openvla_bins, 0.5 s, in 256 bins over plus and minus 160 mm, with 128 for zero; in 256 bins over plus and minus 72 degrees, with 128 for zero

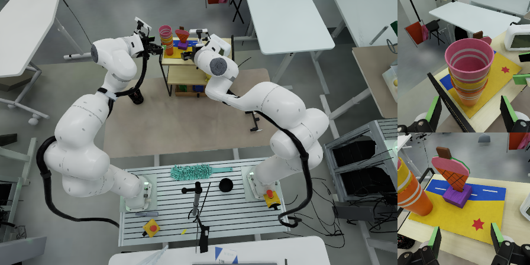R -38 -429 1007, -32 -52 79, 94 -25 21, 80. L -197 -450 955, 60 -44 67, 74 63 -25, 80. Camera 1176, -2 -35 -93

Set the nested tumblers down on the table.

128 128 128 128 128 128 248 149 112 153 128 128 128 249
